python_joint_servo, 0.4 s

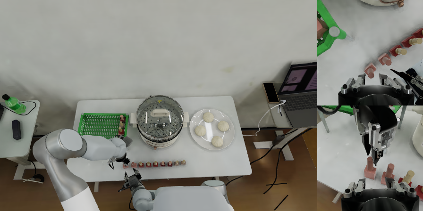R joints -31 81 -60 100 72 -18 73, 342 187 72, 63 30 -71, 44 -90 1, 45. L joints 125 66 -47 -106 -129 25 -8, 383 218 98, 0 0 -100, -59 -80 0, 35. Camera 76 37 1348, 49 -3 -87, -3 -100 1
right.servo_j([-0.538, 1.422, -1.052, 1.740, 1.263, -0.316, 1.274])
right.gripper.move(0.045)
left.servo_j([2.177, 1.146, -0.820, -1.844, -2.250, 0.439, -0.144])
left.gripper.move(0.035)

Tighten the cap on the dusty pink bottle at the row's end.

right.servo_j([-0.561, 1.462, -1.042, 1.699, 1.249, -0.297, 1.288])
right.gripper.move(0.044)
left.servo_j([2.145, 1.142, -0.808, -1.860, -2.424, 0.420, -0.208])
